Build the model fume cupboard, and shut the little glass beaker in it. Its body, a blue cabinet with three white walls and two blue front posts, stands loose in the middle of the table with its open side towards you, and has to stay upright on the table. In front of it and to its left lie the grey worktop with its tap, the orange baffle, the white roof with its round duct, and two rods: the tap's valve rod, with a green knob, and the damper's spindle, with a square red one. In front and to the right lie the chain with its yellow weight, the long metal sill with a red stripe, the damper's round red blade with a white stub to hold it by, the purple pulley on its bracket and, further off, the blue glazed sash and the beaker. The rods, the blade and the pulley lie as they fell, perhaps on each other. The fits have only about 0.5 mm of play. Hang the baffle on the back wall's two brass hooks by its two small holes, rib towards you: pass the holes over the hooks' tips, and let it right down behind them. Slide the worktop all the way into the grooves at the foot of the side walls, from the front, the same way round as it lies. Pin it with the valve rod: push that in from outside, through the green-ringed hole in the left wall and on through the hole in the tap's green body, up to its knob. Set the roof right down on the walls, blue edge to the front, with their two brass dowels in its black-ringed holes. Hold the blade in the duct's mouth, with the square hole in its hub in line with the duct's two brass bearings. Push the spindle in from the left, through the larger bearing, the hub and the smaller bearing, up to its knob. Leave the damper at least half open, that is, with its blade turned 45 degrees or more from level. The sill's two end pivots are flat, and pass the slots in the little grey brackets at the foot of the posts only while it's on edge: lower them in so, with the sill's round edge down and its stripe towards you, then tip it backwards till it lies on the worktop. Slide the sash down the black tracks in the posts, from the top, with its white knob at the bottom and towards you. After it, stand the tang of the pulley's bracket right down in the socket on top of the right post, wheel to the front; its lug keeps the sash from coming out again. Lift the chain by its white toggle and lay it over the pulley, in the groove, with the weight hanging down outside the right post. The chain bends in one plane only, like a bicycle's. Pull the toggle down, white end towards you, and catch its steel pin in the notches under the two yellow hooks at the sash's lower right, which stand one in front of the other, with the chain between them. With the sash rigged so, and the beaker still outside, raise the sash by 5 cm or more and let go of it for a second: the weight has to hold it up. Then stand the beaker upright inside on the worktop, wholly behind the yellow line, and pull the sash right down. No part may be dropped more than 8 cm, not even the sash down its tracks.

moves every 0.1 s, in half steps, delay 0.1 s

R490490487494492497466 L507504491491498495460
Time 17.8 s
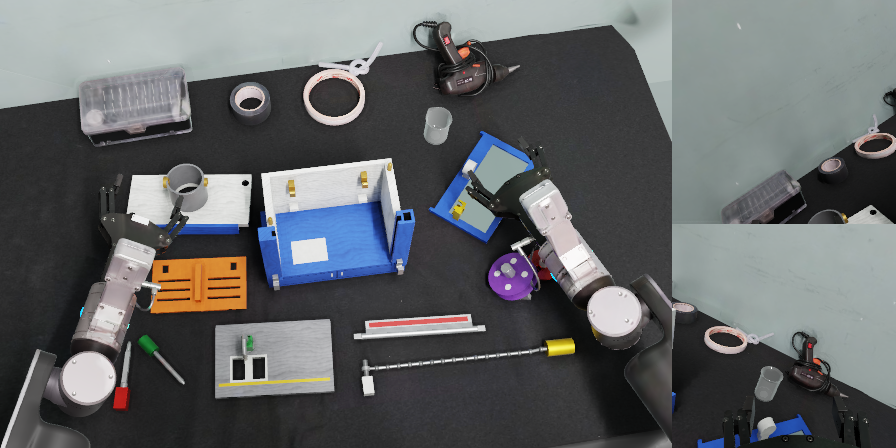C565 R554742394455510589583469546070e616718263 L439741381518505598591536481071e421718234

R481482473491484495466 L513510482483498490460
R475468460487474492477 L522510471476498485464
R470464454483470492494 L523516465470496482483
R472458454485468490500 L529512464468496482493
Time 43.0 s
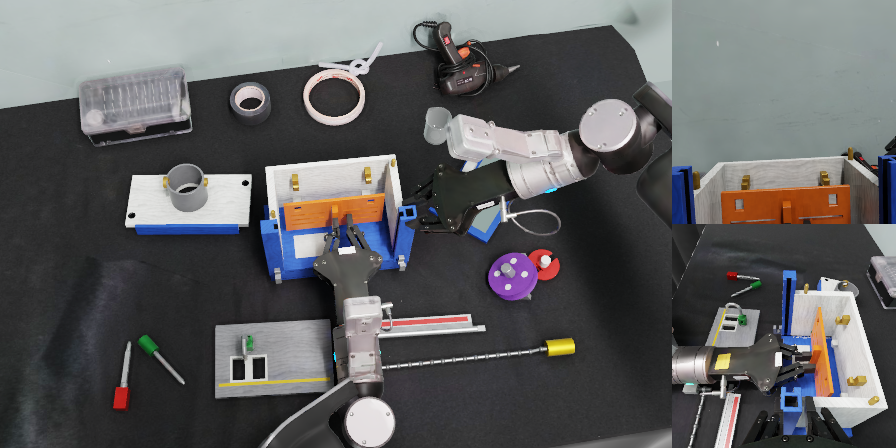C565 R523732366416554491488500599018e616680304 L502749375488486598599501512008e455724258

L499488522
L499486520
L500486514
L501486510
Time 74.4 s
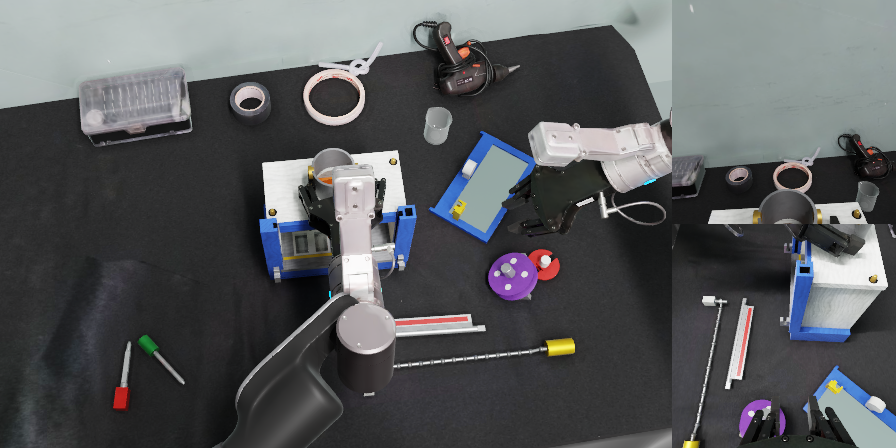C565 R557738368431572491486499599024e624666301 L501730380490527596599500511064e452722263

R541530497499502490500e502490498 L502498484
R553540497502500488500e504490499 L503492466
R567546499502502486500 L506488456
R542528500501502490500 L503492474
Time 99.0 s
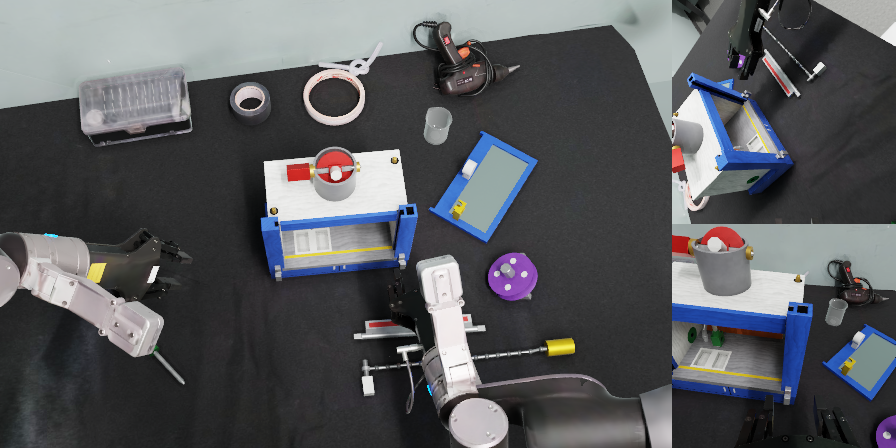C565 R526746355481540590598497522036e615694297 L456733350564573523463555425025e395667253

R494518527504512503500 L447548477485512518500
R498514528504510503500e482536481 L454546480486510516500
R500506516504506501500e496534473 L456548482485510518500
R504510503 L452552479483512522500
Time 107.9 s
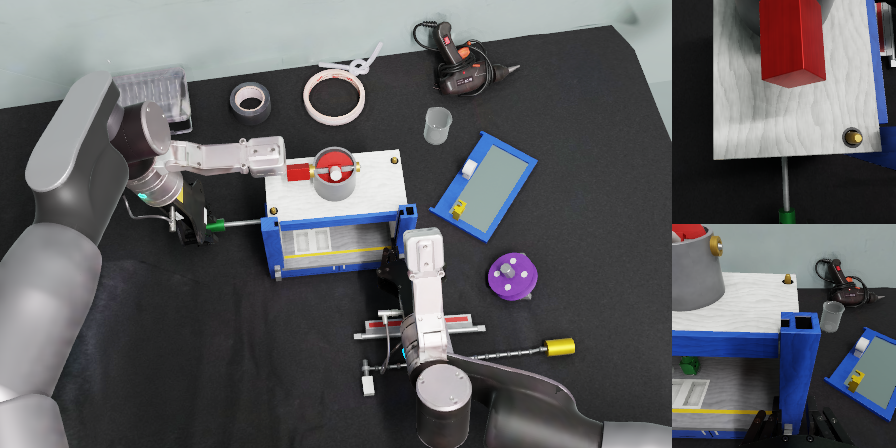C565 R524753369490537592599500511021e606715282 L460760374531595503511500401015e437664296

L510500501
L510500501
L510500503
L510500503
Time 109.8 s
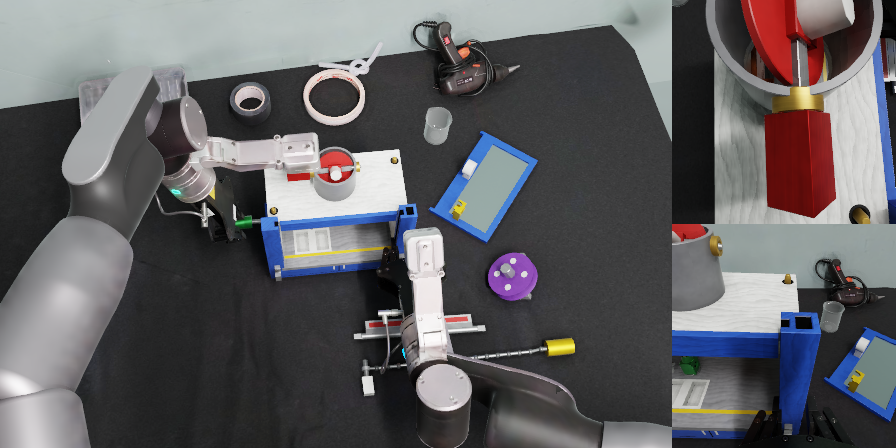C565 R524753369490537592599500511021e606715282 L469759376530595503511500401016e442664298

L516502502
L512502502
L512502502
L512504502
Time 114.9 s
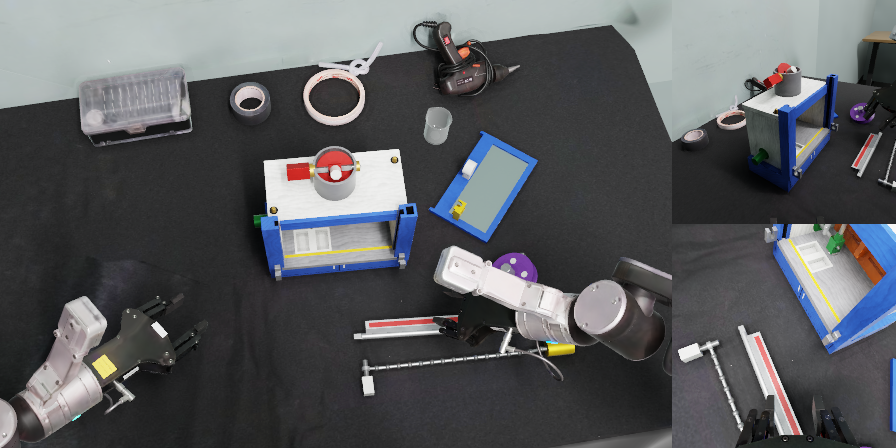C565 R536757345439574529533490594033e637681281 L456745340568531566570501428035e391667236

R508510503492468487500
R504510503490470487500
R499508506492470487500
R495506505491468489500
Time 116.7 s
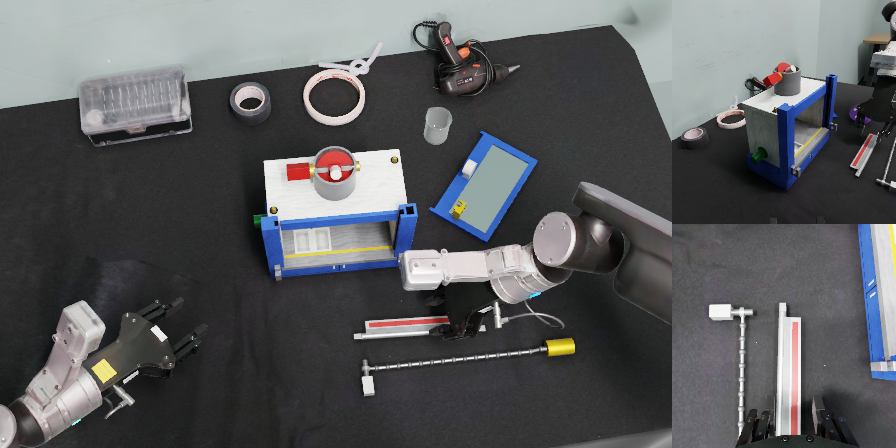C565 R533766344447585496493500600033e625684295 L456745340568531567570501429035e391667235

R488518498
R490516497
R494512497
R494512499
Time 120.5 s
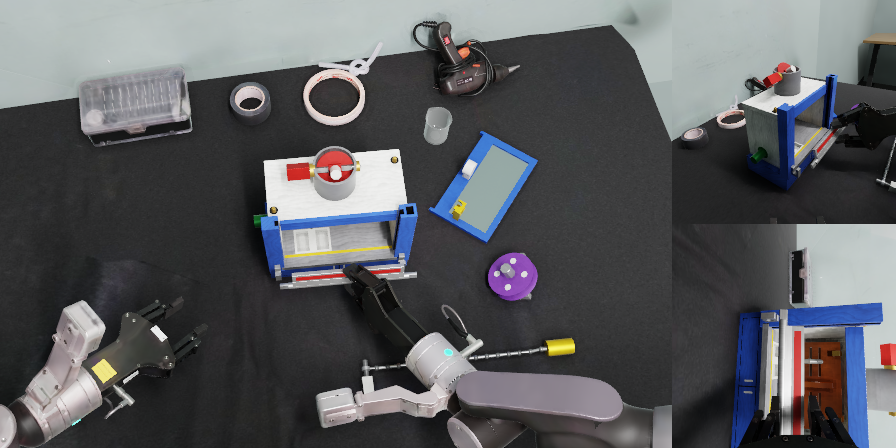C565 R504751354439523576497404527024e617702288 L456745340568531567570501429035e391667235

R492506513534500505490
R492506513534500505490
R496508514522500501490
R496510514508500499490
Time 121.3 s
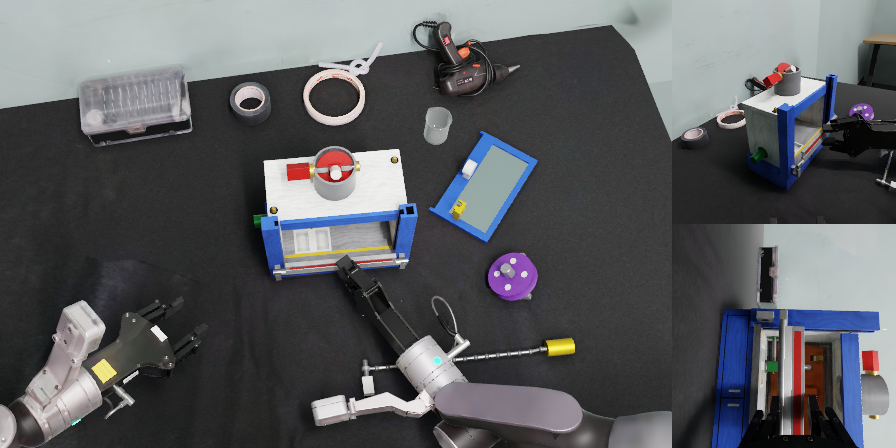C565 R502754359438500578500400500024e609710287 L456745340568531567570501429035e391667235

R499496508
R499494504
R499492504
R499494504
R500494502
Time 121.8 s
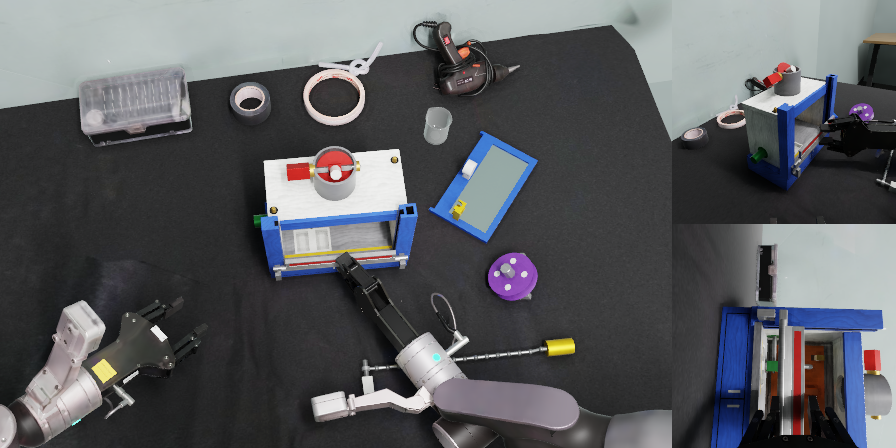C565 R502754360438499578500400499024e608710287 L456745340568531567570501429035e391667235

hold
hold
hold
hold
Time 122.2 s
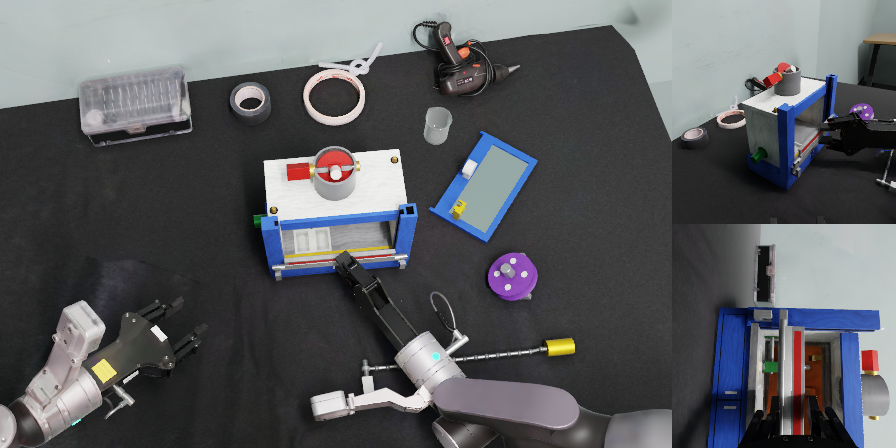C565 R502753360438499578500400499024e608710288 L456745340568531567570501429035e391667235

hold
R500504500
R500506500
R498508500
R496508497498498500490
R499508496
R500508498
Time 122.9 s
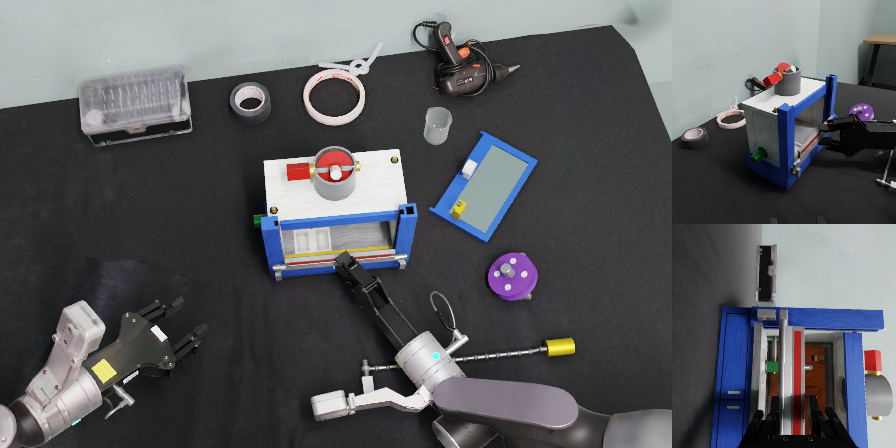C565 R502754360438499578500400499024e608710288 L456745340568531567570501429035e391667235

R500508498
R500508498
R499508496
R498508498
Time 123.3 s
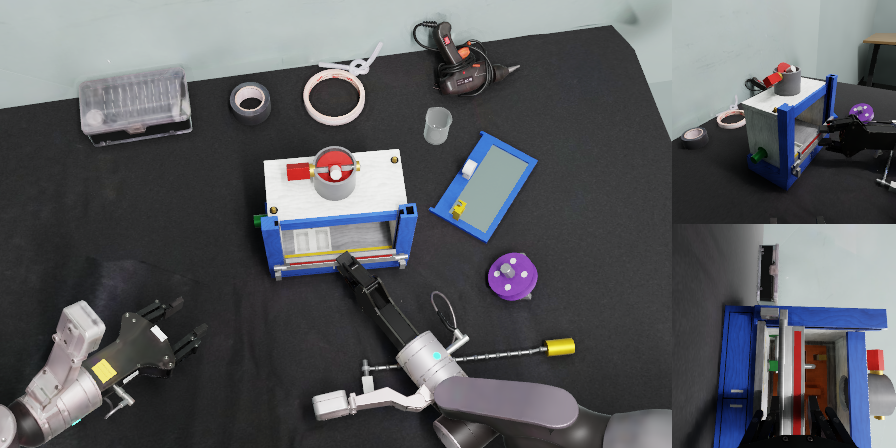C565 R502755360438499578500400499024e608710287 L456745340568531567570501429035e391667235

R499508496
R499508496
R501510496
R500510498
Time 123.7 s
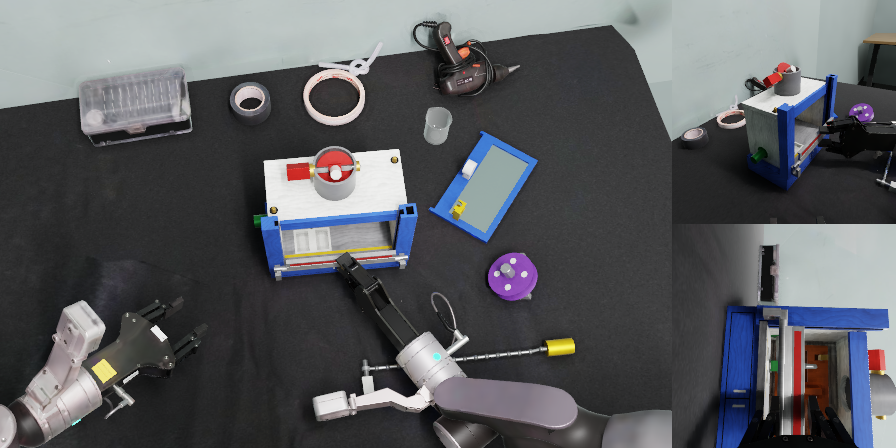C565 R502756360438499578500400499024e608710287 L456745340568531567570501429035e391667235

R500510498
R502508498
R502506498
R502506498
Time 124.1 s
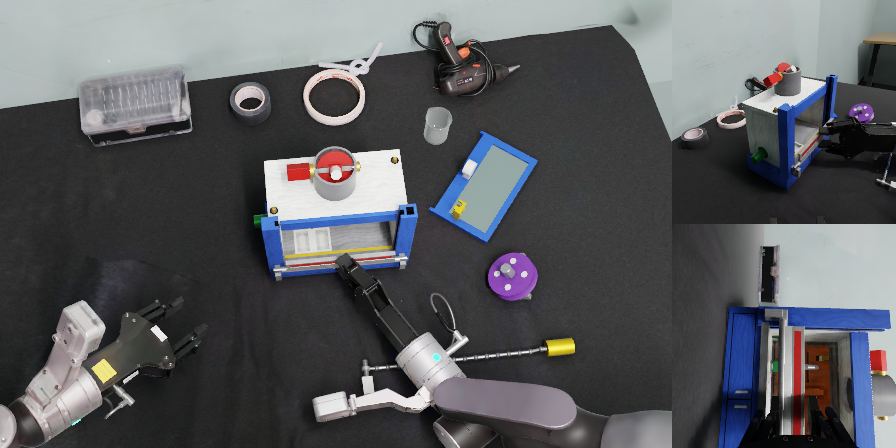C565 R502756360437499578500400499024e607711287 L456745340568531567570501429035e391667235

R502506498
R502506498
R502504500
R502504500
R502504500
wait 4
R500504500
R500506500
R498508500
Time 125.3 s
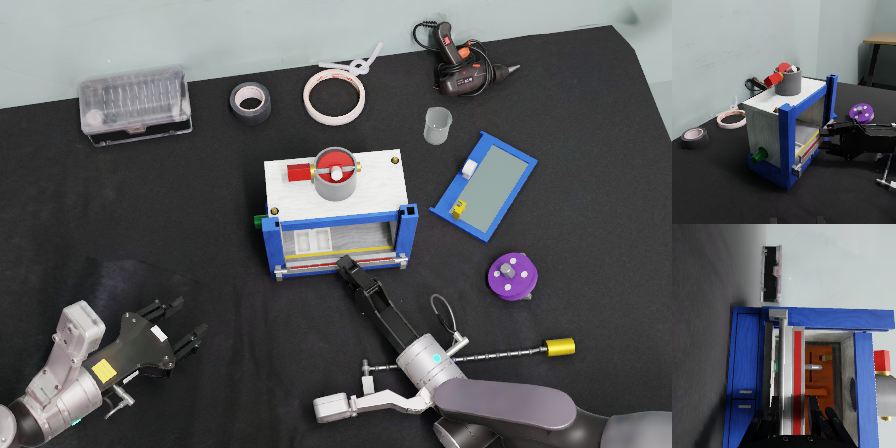C565 R503757360437500578500400499024e607711287 L456745340568531567570501429035e391667235

R498508502
R498502502492500499490
R496500501482500498490
R498498502472498498490
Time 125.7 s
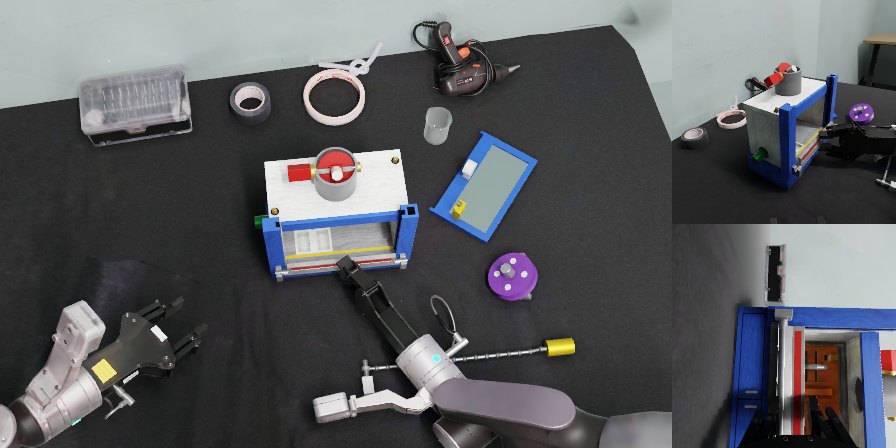C565 R503758360438503578500400503024e608710287 L456745340568531567570501429035e391667235

R500498502468498498490
R500498502466500495490
R500500502468500496490
R500500502468500496490
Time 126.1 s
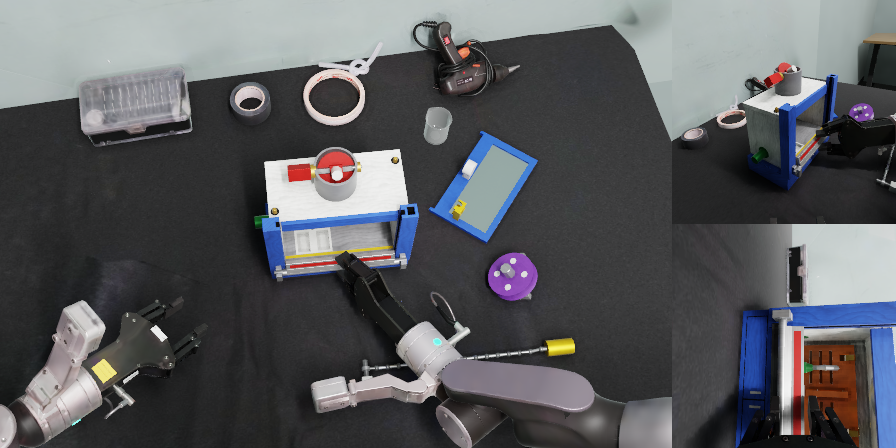C565 R502758361438521575498403525024e612706290 L456745340568531567570501429035e391667235

R500500502468498496490
R500500502468498496490
R500500502468500496490
R502500502468500496490
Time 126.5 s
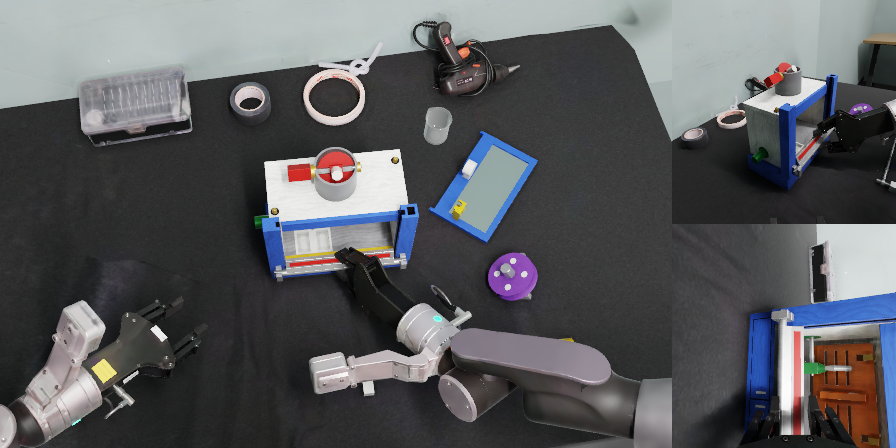C565 R502758361438537569496410544024e614701292 L456745340568531567570501429035e391667235

R502500502468500496490
R502500502468500496490
R500500502468500496490
R500500502470498496490
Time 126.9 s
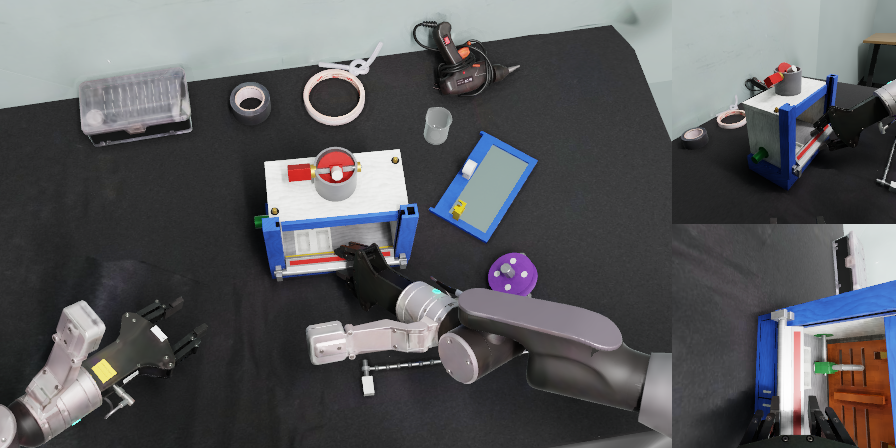C565 R502759361440555557494425566024e614697296 L456745340568531567570501429035e391667235

R500500502474498497490
R498500500486500496514
R498500500496500497513
R498498498500498500511
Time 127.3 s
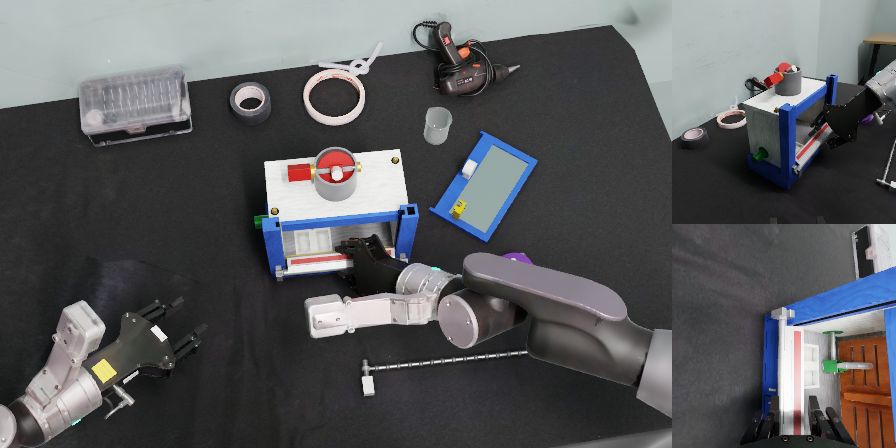C565 R503759362441565549492436576030e613695298 L456745340568531567570501429035e391667235

R494494499
R496494501
R496494501
R496494499
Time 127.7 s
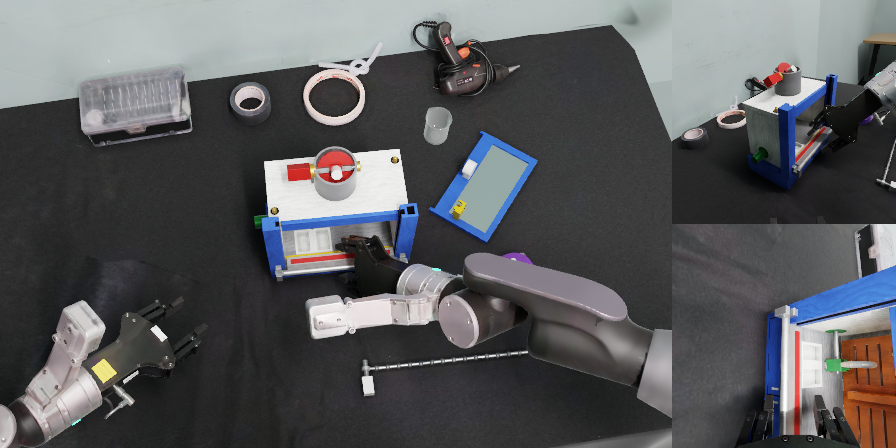C565 R503760362441565548492436576036e614694298 L456745340568531567570501429035e391667235

R503488494
R512480489
R522476487
R524474483
R525472481
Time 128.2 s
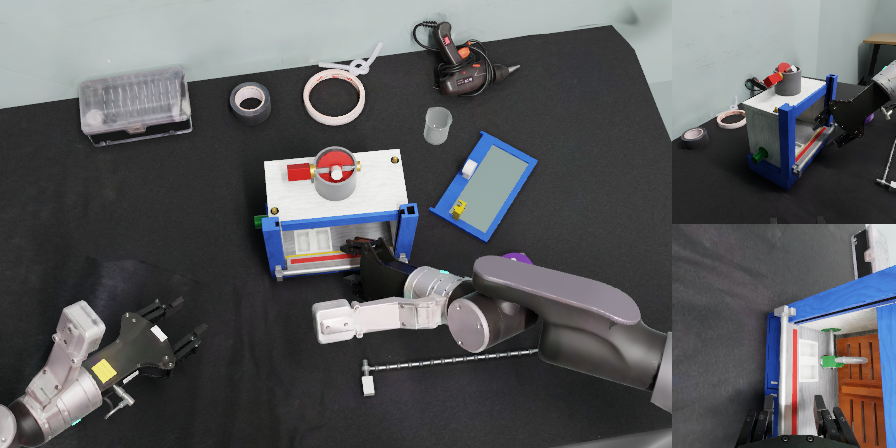C565 R505756359440564548491435576036e617693297 L456745340568531567570501429035e391667235

R527470481
R517482490
R506492497
hold
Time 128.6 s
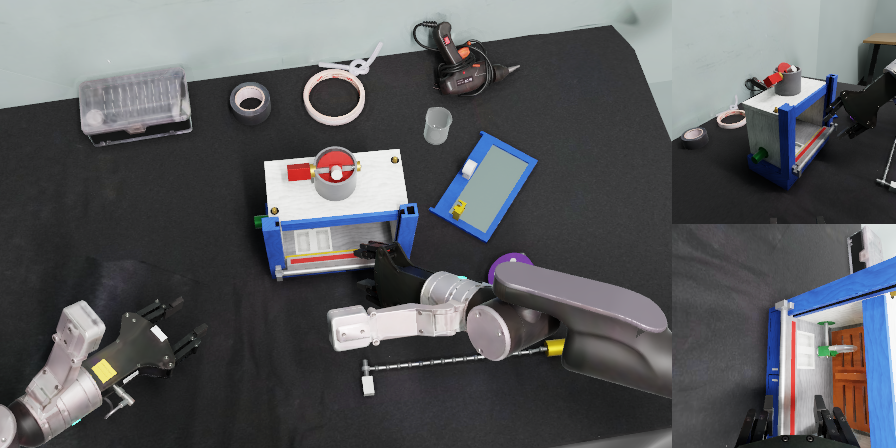C565 R509752356440564548491435576036e621690295 L456745340568531567570501429035e391667235

hold
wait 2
R526500499494504503500
R551502495487506508500
R572504502483510510500
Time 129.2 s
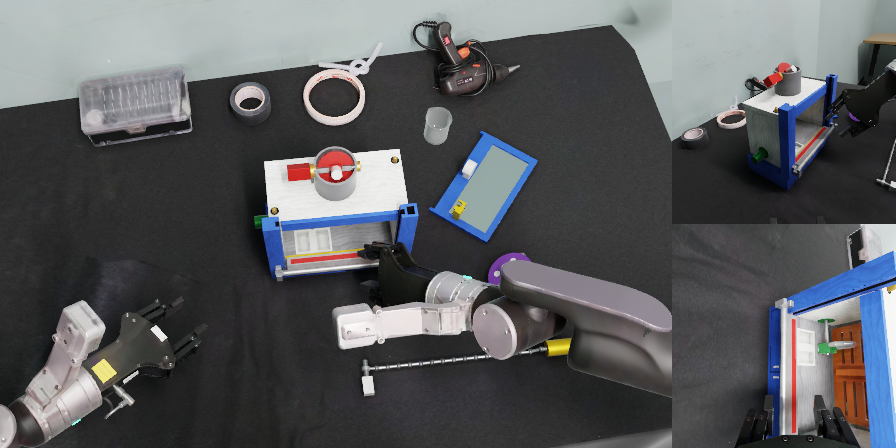C565 R512751356440565547494438578036e624689293 L456745340568531567570501429035e391667235

R578504508480512511500
R575500512480512511500
R573504524483512510500
R570502536483514510500
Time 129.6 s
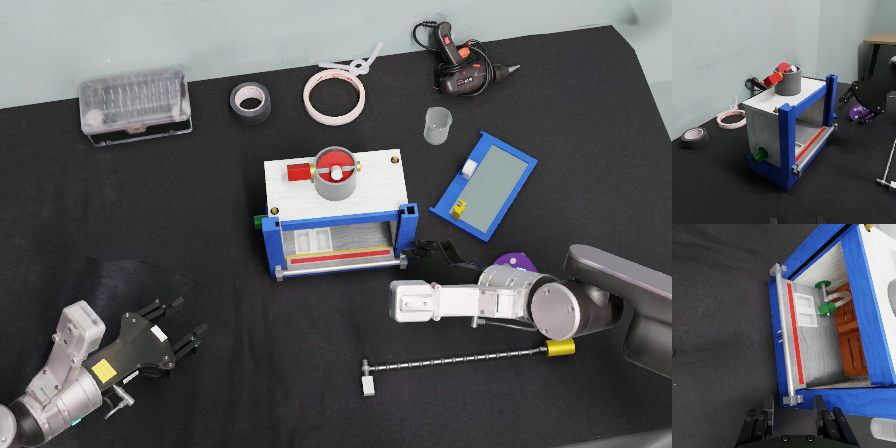C565 R525751357437566542504449586036e632685287 L456745340568531567570501429035e391667235

R569502542483514510500
R564500547483514508500
R562502551483516508500
R559498556485516508500
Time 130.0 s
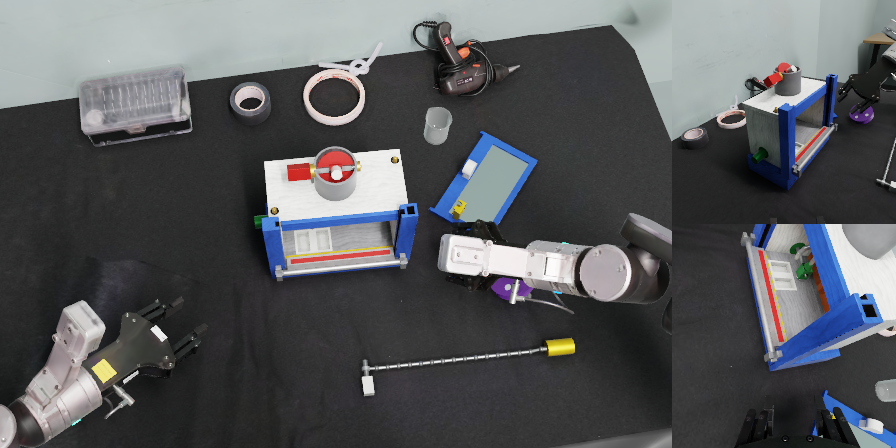C565 R536752363436567539514461591036e635683284 L456745340568531567570501429035e391667235

R537500537491510505500
R533500541491512505500
R534502547487514508500
R548502563485516508500
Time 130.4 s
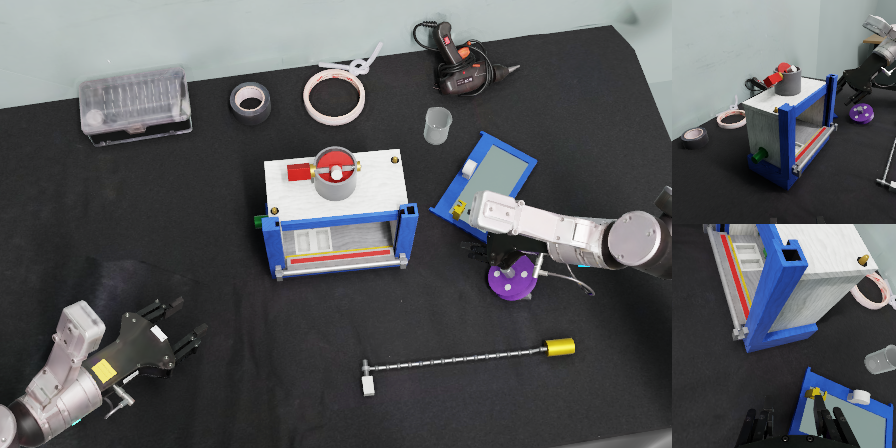C565 R546752372437567538526472592036e634683285 L456745340568531567570501429035e391667235

R529500540491510505500
R524502544491512505500
R525506552487514508500
R534508563485518508500
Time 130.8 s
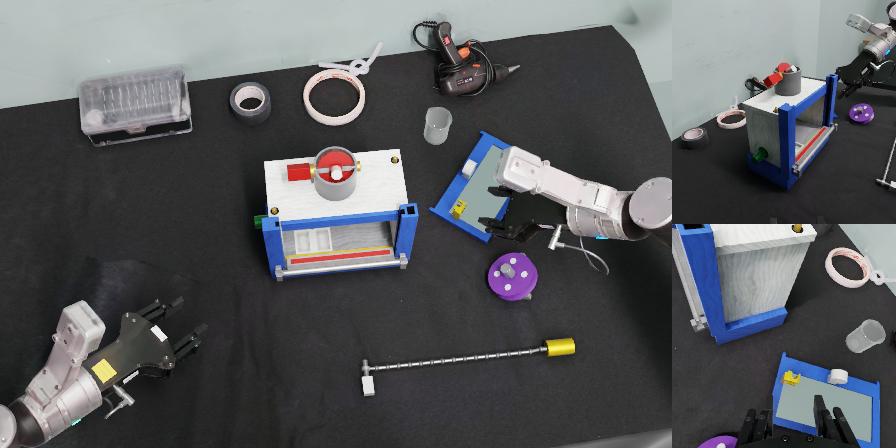C565 R553753381437568538535481592036e631684288 L456745340568531567570501429035e391667235

R524512560485518506500
R513516554485518504500
R504516545487514504500
R501512534491510505500
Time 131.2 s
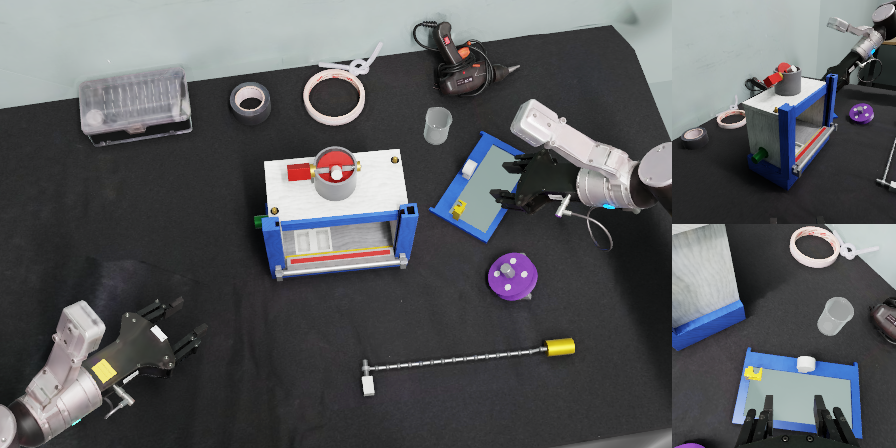C565 R557755392439569538546493588036e625686294 L456745340568531567570501429035e391667235

R497514524494508503500
R492514517496506501500
R488514511496504499500
R491512509
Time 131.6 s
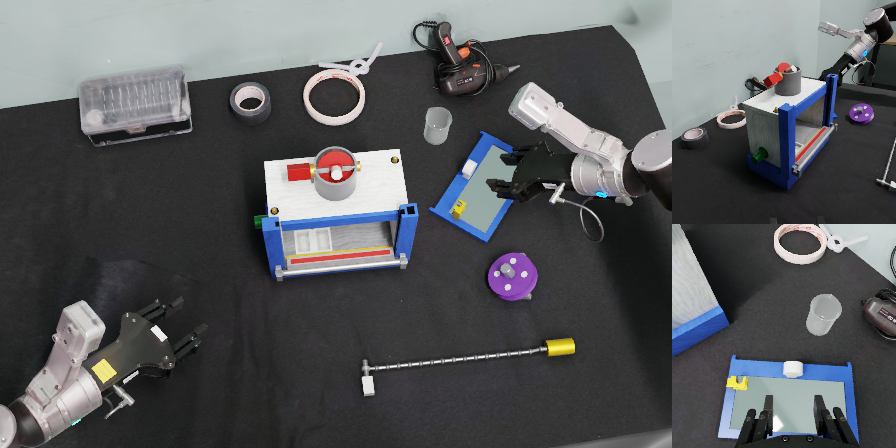C565 R557758397439570538551497586036e620688298 L456745340568531567570501429035e391667235

R493512509498504500500
R493512509
R491512509498502502500
R493510507
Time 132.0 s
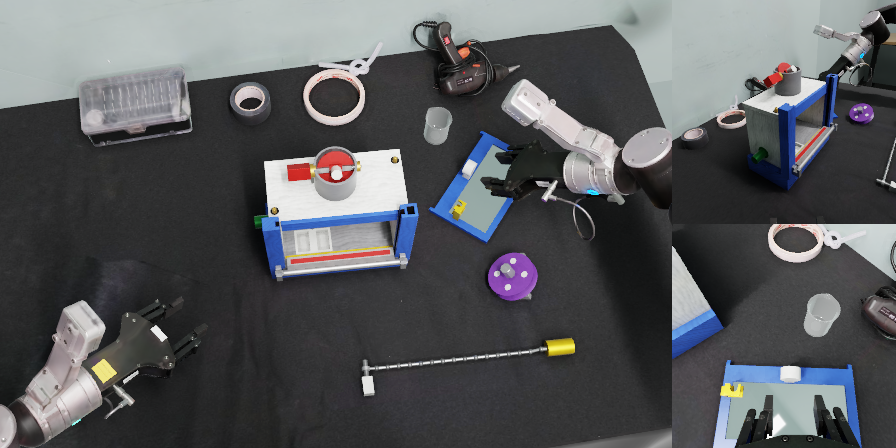C565 R556760398440570538553499585036e617689299 L456745340568531567570501429035e391667235

R496506503
hold
hold
hold
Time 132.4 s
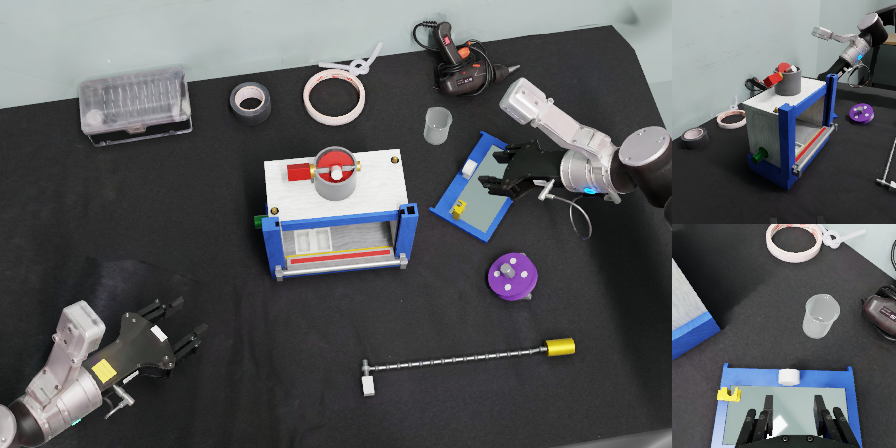C565 R555761399440570538553499585036e616689300 L456745340568531567570501429035e391667235

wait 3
R491510505
R482520512
R483520510498502500500
R487516508
R491514509
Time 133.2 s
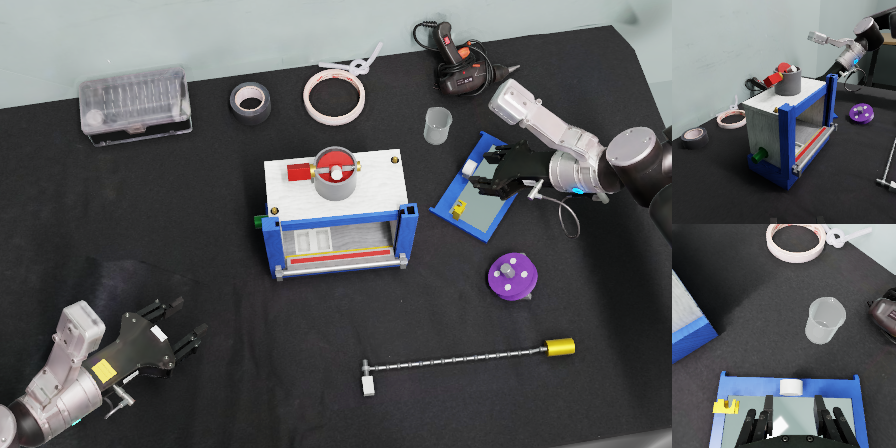C565 R552764401440570538554500584036e611690302 L456745340568531567570501429035e391667235

R489512507
R491510505
R491510505
R491510505
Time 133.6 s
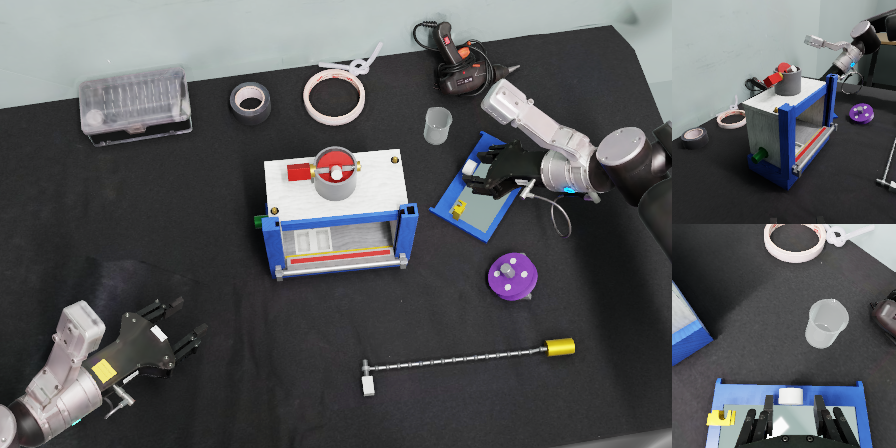C565 R550766402440570538554500584036e608691303 L456745340568531567570501429035e391667235

R491510505
R496508503
R498504502500500498465
R500502500500500498465
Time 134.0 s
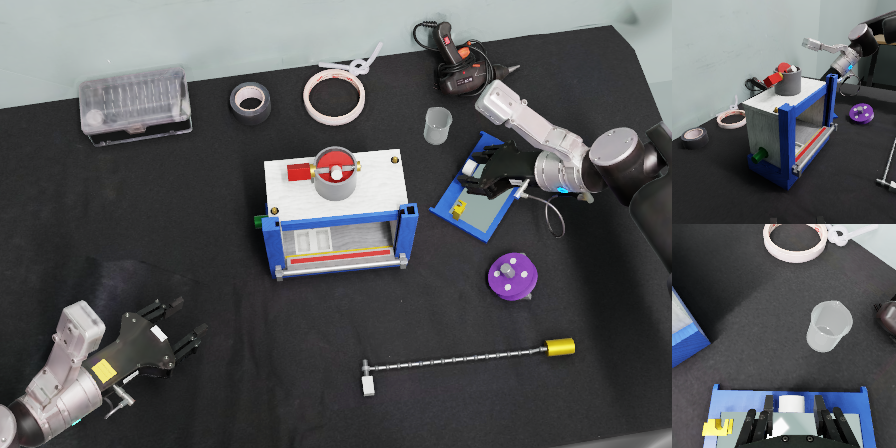C565 R549768403440570538554500584036e605692304 L456745340568531567570501429035e391667235

R500500502500500500477
R500500500500500500480
R500500500500500500480
R500500500500500500480
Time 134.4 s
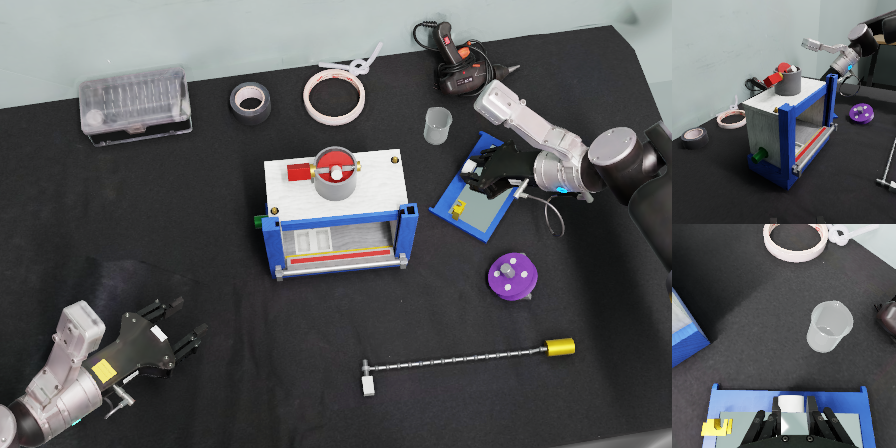C565 R549768403440571538554500584022e605692304 L456745340568531567570501429035e391667235

hold
hold
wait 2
R500476500502498498490
R500454500503496496490
